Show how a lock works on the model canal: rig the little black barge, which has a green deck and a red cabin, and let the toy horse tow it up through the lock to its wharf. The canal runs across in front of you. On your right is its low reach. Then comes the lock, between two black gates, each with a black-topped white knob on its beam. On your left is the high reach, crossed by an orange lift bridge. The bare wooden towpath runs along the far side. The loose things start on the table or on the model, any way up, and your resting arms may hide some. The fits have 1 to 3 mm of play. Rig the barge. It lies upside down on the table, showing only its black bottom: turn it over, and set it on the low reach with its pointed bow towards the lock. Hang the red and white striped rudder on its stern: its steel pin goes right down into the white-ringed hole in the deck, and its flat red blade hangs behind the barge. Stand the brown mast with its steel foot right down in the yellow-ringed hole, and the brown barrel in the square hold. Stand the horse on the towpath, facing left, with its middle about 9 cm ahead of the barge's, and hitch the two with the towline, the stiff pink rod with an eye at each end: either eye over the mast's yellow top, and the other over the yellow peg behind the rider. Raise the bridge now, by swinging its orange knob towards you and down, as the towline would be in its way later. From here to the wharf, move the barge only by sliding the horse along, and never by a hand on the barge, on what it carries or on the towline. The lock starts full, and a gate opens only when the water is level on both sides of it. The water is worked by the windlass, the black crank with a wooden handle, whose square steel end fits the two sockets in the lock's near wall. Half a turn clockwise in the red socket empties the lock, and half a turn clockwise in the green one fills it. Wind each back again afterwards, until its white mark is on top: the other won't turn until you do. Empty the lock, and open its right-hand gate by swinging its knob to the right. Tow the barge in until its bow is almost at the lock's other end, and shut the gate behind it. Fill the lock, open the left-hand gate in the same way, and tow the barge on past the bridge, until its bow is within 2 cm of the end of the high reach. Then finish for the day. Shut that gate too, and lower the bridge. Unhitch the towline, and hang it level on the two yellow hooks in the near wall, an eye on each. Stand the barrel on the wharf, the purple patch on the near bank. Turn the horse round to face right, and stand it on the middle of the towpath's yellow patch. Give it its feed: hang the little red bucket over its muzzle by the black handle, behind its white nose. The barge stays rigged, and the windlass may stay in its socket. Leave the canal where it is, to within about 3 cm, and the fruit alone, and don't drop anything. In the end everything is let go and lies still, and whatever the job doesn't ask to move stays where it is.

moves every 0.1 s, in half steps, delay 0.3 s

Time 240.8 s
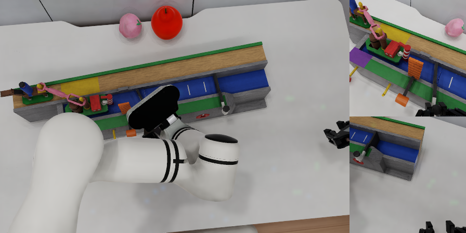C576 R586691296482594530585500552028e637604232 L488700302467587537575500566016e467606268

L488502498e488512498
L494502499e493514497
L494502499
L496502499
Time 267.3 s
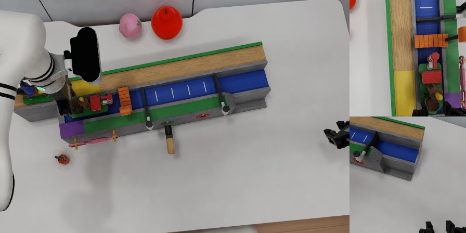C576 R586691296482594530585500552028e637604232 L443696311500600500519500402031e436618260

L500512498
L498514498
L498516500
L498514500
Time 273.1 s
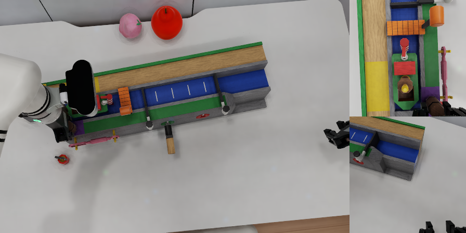C576 R586691296482594530585500552028e637604232 L440700298500600500520500402031e427626249

L478450518502502502500
L468446526504504501500
L456440538e478438518
L444436546504502503500e481428523
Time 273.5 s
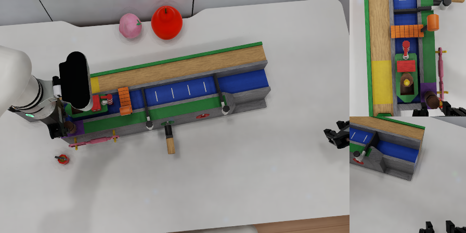C576 R586691296482594530585500552028e637604232 L438691300499600500520500402031e425621251

L443444554507502503516
L452464546508502502516
L463478534504500501510
L478486520
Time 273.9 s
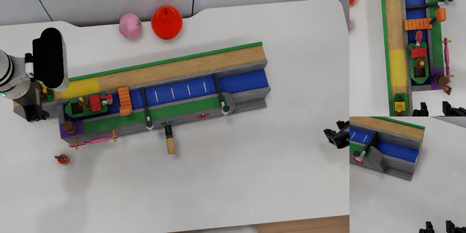C576 R586691296482594530585500552028e637604232 L430681307499600502517502401033e423611255

L484498517504500501500
L481510515
L479512512
L486508511
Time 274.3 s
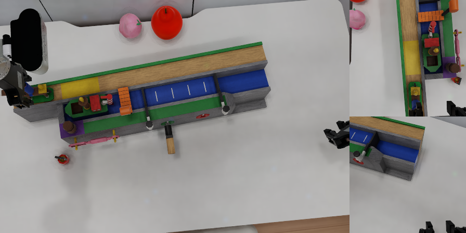C576 R586691296482594530585500552028e637604232 L424678313499600506516506401046e424605258

L489506512502502500500
L490508510
L490508508
L492506509
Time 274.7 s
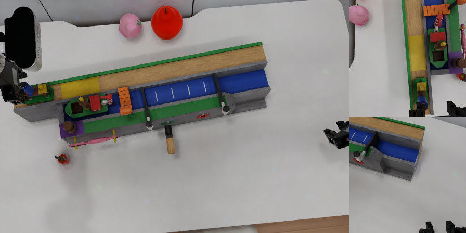C576 R586691296482594530585500552028e637604232 L420680316499600506515507401046e426604259

L492504509
L495502505
hold
hold
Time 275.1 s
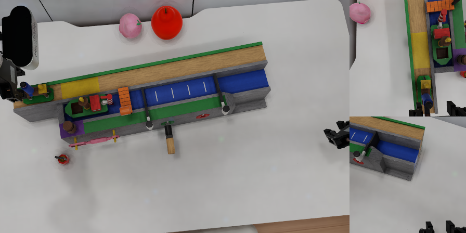C576 R586691296482594530585500552028e637604232 L418682317499600506515507401046e427603260

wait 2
L500516500
L500530500
L501528496
L499522496
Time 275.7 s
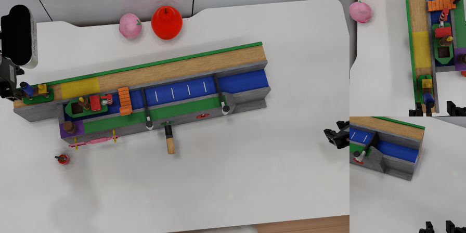C576 R586691296482594530585500552028e637604232 L418682318499600507515507401046e428603261

L498520498
L498520498
L498518498
L498510498
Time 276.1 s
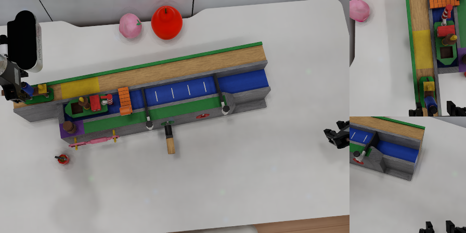C576 R586691296482594530585500552028e637604232 L418687318499600507515507401046e429605261

L498510498
L498514498
L499518496
L498510498500500500460
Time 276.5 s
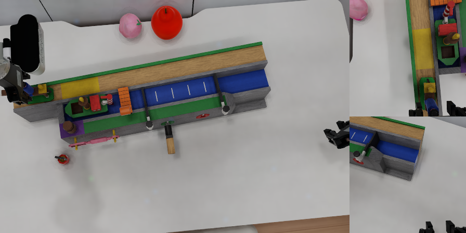C576 R586691296482594530585500552028e637604232 L418689318499600507515507401046e429606261

L498504498500500500460
L498502498500500500467
L498502498500498500484
L498502498500498500484
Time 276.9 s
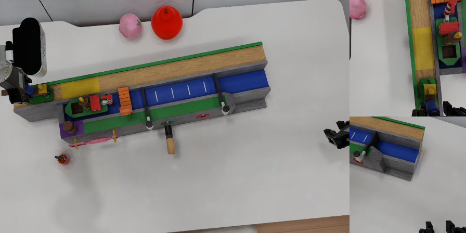C576 R586691296482594530585500552028e637604232 L418691318499600507515507401025e429607261

L498502498500500500484
hold
hold
hold
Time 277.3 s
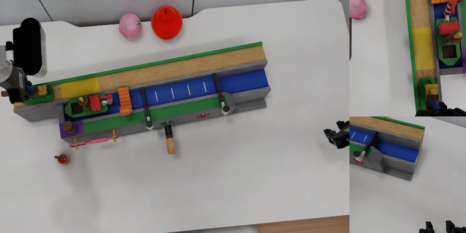C576 R586691296482594530585500552028e637604232 L418691318498600507515507401017e429607260

hold
L498492498
L498482498
L498484500501454496490
L498492502502408492490
L498498502501400494490
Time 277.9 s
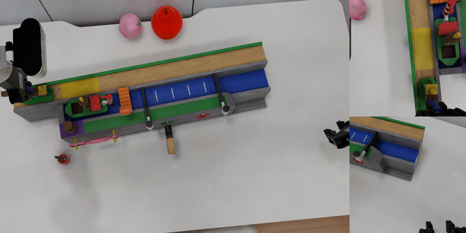C576 R586691296482594530585500552028e637604232 L418691317498600507515507401017e429607260

L498498500501400494490
L502498500502402492490e489496494
L498500498501400494490e487494493
L499496504503398493490
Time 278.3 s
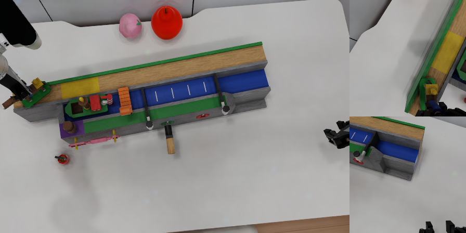C576 R586691296482594530585500552028e637604232 L418689317499600507572506430017e428607260

L500498502503400493490
L496500497501400494490
L498500498501402494490
L502500498502400492490
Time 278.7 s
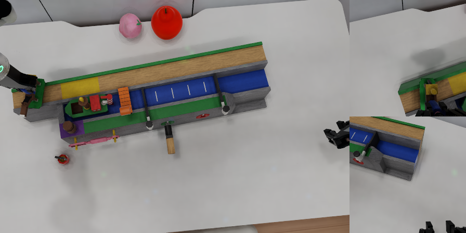C576 R586691296482594530585500552028e637604232 L418689318499600507599501511017e427607259

L502500498502400492490
L498502498502400492490e494490499
L500502498502400492490e494486499
L501496504503400493490
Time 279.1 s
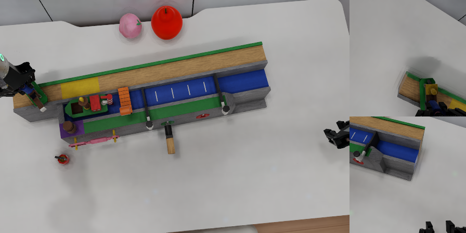C576 R586691296482594530585500552028e637604232 L418689317499600507563495578017e427607259

L500496502501400494490
L531494508501444496490
L560492514500488498490
L549494511
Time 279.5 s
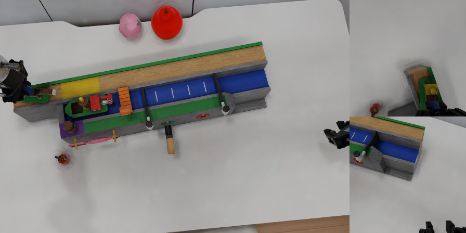C576 R586691296482594530585500552028e637604232 L418689317498600507489493599017e427606259

L543498508500500500490
L551498508
L547498509
L537498507500500500490e513490509
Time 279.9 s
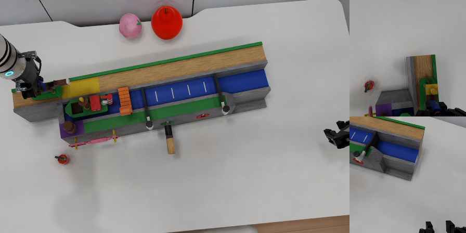C576 R586691296482594530585500552028e637604232 L426689319499600507483493598017e429607261

L535500507e515490509
L542494514502498498490
L527498509
L522502504
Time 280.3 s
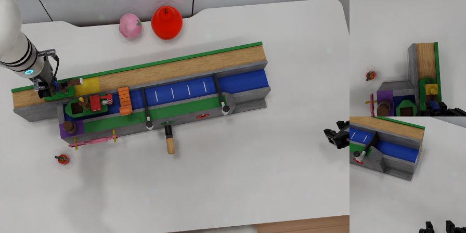C576 R586691296482594530585500552028e637604232 L435689321498600507482493598017e433607262

L520502504
L519502506
L517500505500498500490
L516500503
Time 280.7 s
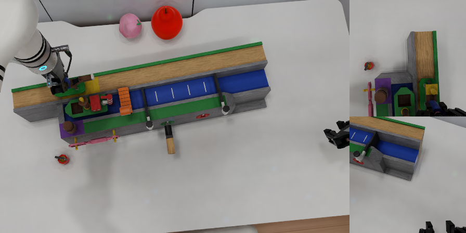C576 R586691296482594530585500552028e637604232 L440689322498600507481493598017e436606264

L516500503
L514502503
L509500504
L504498503
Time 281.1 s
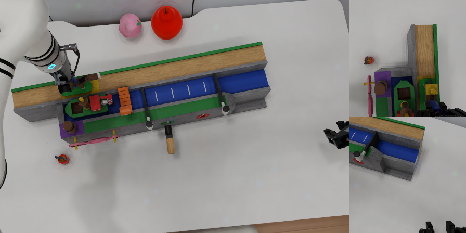C576 R586691296482594530585500552028e637604232 L443689322498600507480493598017e438606265

hold
hold
hold
L500504502
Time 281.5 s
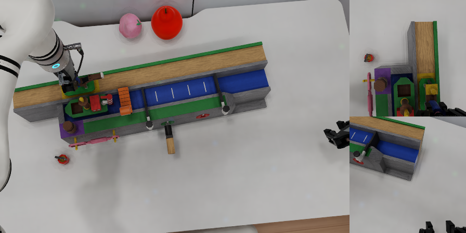C576 R586691296482594530585500552028e637604232 L444689323498600507480493598017e439606265

L500508502
L500508500
L500508500500502498490
L498508500
L500508498
L502504498
